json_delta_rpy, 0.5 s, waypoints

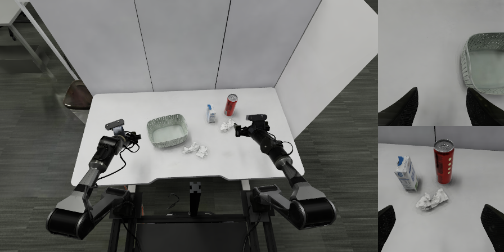R 307 -264 209, 81 16 -57, 17 -98 -3, 100. L 249 283 196, 55 0 -83, 18 -98 11, 56. Camera -178 8 1007, 52 0 -86, -2 -100 -1

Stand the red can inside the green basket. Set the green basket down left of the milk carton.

{"right": {"position": {"x": 125.4, "y": 2.4, "z": -38.0}, "rotation": {"roll": -1.6, "pitch": 1.3, "yaw": -2.6}}, "left": {"position": {"x": 66.7, "y": -60.1, "z": -47.3}, "rotation": {"roll": -4.7, "pitch": 12.5, "yaw": 2.1}, "grip": 0.55}}
